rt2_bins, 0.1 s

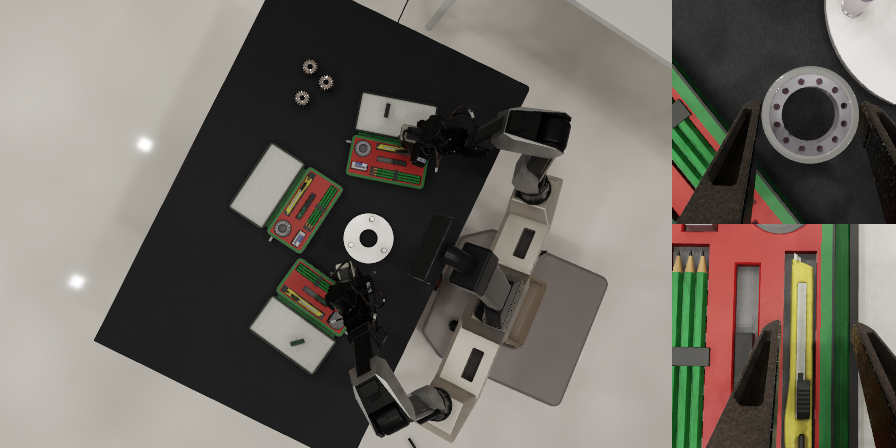R 342 -266 64, 67 18 -72, 26 -97 -1, 35. L 324 110 63, 38 -46 -80, -75 -66 2, 43. Camera 377 77 1464, 2 -5 -100, -90 -43 0

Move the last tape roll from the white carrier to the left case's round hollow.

0 138 112 130 131 118 127 129 121 153 128 128 128 125 255
